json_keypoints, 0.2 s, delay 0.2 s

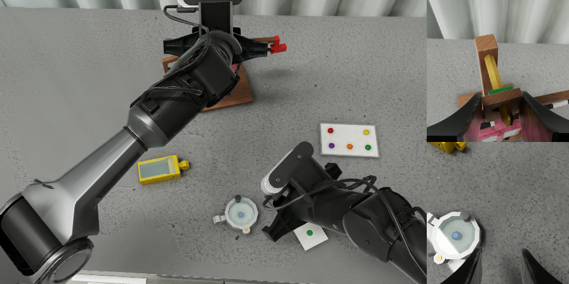R 236 -76 86, 42 44 -79, 73 -68 1, 30. L 455 36 212, 79 0 -61, 0 -100 0, 30. Camera -1 -5 715, 46 7 -88, 6 -100 -4
{"right": {"points": [185.4, -128.7, 181.4, 217.3, -59.0, 85.8, 254.3, -93.3, 86.3]}, "left": {"points": [359.9, 35.9, 285.5, 454.6, 10.6, 211.9, 454.6, 60.7, 211.7]}}

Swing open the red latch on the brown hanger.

{"right": {"points": [185.5, -128.7, 181.5, 217.1, -58.8, 85.7, 254.4, -93.5, 86.3]}, "left": {"points": [355.6, 34.5, 286.7, 450.8, 24.0, 213.7, 450.8, 44.0, 213.6]}}
